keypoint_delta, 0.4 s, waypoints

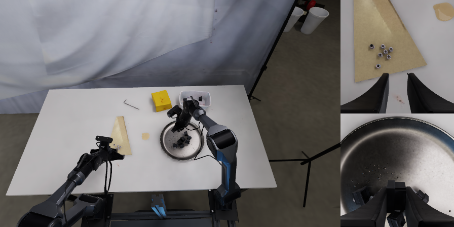R 49 943 493, -20 98 -3, 67 16 73, 18. L -295 908 343, 11 85 52, 98 -1 -19, 20. Camera 1026, 0 85 53, 100 0 0

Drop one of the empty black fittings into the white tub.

R544490554515499583500489544 L500500500504500499495500501
